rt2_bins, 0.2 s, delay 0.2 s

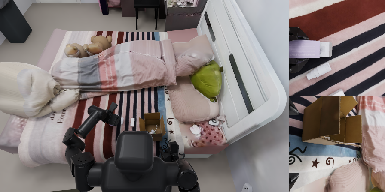R 265 -221 135, 82 15 -55, 17 -99 -2, 105. L 499 224 39, 27 -13 -95, -43 -90 0, 37. Camera -108 -39 1360, 55 -1 -83, 0 -100 1

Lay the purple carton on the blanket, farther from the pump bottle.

0 128 128 128 128 128 128 0 127 128 127 128 128 128 187
